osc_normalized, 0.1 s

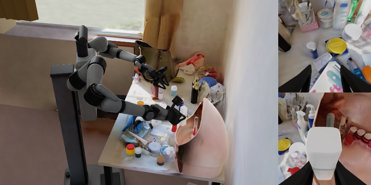R 495 -305 266, 82 36 -44, 41 -91 1, 29. L 495 109 191, 65 -51 -57, -63 -78 -1, 44. Camera 97 -1530 1287, 11 82 -56, 99 -13 0

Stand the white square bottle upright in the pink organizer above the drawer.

[0.012, -0.026, -0.005, 0.003, -0.001, -0.034, 0.60, 0.001, 0.005, -0.019, -0.009, -0.007, 0.015, 0.00]
